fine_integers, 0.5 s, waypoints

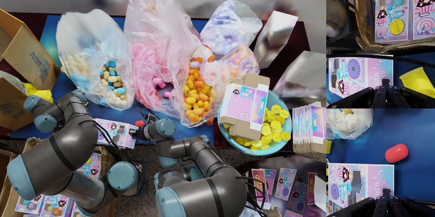R 209 151 51, 9 53 -84, -15 -83 -54, 0. L 256 400 51, -11 -53 -84, 15 82 -54, 0. Camera -103 0 1209, 38 0 -93, 0 -100 0
20939,15050,5098,-25623,2322,-646,0,25619,40039,5078,-2732,-29442,8715,23

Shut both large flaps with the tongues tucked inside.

20971,15390,3304,-25364,2420,-666,0,25653,39736,3338,-2804,-29337,8915,0
